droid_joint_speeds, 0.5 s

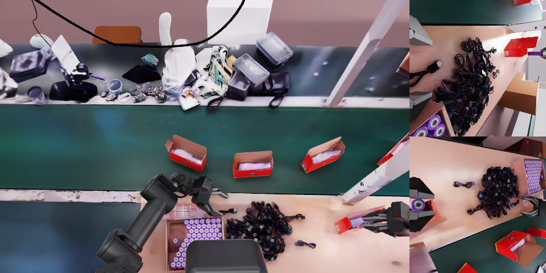R joints 47 -68 -34 -82 -26 -22 81, 265 -499 178, 11 64 -76, 99 -17 0, 18. L joints -24 18 -39 -66 -2 -8 -77, 351 -23 39, -31 -83 -47, -94 33 5, 67. Camera 18 25 1304, 44 2 -90, 2 -100 -1

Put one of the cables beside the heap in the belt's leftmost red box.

[0.04, 0.02, 0.00, -0.26, 0.05, 0.20, -0.14, 0.97, -0.09, -0.01, -0.13, 0.26, 0.10, -0.19, 0.07, 0.58]
